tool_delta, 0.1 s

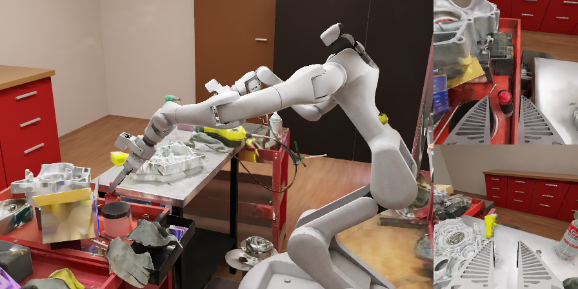R -134 612 2035, -87 50 0, 0 0 100, 48. L -389 752 1602, -59 80 12, 21 0 98, 60. Camera 797, 0 34 94, 100 0 0

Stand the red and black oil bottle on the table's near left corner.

R500500500500500500501 L497501512500500500502
